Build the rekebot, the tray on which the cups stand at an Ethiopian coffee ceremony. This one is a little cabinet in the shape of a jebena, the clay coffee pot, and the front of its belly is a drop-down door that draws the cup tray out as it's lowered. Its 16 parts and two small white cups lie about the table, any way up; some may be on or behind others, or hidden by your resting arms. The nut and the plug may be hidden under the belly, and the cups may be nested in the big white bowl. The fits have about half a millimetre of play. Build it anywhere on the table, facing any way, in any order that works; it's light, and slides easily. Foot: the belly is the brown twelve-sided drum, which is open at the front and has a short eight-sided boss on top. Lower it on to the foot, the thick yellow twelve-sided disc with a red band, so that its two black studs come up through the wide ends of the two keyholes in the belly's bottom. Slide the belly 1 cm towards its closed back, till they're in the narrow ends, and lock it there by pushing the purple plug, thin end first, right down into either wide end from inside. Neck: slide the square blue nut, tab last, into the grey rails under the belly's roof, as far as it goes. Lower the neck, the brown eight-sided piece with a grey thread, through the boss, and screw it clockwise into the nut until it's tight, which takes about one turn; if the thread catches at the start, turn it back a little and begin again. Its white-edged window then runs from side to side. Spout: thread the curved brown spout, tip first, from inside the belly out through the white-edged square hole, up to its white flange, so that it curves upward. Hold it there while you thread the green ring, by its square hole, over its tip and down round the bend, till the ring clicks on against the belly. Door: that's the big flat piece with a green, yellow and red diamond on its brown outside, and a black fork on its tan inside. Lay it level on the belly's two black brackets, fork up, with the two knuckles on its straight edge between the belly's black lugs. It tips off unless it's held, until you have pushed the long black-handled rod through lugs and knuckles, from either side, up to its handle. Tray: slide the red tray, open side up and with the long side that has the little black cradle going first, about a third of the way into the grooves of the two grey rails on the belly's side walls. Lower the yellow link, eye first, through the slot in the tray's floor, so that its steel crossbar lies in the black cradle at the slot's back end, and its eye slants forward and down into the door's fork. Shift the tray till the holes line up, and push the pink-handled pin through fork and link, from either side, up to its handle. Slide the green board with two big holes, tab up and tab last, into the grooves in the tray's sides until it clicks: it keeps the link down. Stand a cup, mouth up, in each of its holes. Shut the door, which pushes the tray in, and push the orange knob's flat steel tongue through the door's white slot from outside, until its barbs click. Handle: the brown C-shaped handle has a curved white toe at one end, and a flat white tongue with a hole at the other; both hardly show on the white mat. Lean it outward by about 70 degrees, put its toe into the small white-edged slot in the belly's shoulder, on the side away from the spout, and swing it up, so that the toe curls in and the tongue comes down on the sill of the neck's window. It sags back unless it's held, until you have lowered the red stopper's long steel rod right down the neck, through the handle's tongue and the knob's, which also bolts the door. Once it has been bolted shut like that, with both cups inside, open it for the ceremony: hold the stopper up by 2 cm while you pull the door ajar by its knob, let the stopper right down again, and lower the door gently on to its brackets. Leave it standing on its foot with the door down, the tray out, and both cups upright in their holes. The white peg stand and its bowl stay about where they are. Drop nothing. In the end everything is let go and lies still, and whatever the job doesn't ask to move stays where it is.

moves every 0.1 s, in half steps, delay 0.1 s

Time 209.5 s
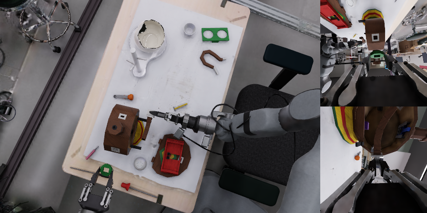C582 R489731277404508525489401487012e602642266 L457699226521545587403500524037e427616085

R487486482505498504490
R486484481507498503490
R484482482508496505490
R484484482506496506490
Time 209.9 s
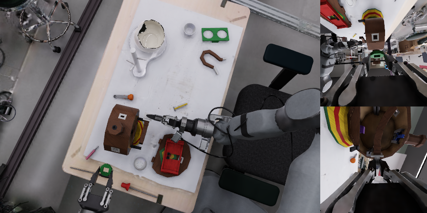C582 R487728273403503524492402483012e600643267 L457698226521545587403500524037e427616085

R483488487505498504490
R478490490505498504490
R474488492505498504490
R476492496
